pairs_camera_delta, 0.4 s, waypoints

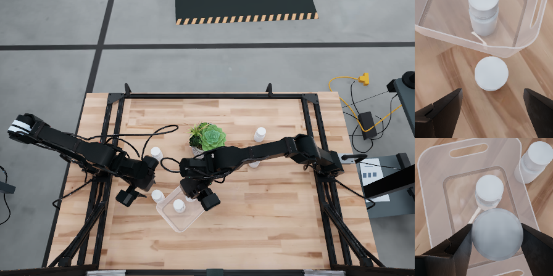R -56 194 929, -44 58 68, -52 -79 34, 37. L -217 188 961, 39 58 71, -49 79 -37, 53. Camera 1060, 0 -41 -91

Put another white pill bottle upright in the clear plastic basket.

R: position x=-1 y=+27 z=+55 rotation rx=+1.1 ry=+1.9 rz=-0.8 grip=-13 | L: position x=+0 y=+0 z=+0 rotation rx=+0.1 ry=-0.1 rz=+0.0 grip=+1
